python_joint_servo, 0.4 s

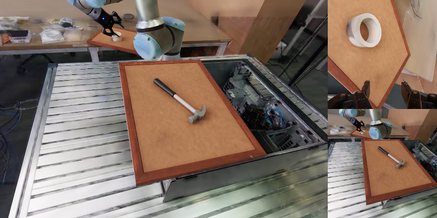R joints -51 -71 126 -127 -135 -155, 203 -344 44, -70 -27 -66, -61 -26 75, 55. Camera 301 744 508, -28 -63 -73, -95 29 12
arm.servo_j([-0.896, -1.245, 2.200, -2.216, -2.360, -2.713])
arm.gripper.move(0.055)

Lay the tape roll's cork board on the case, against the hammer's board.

arm.servo_j([-0.665, -0.952, 1.973, -1.763, -2.489, -2.179])
arm.gripper.move(0.059)
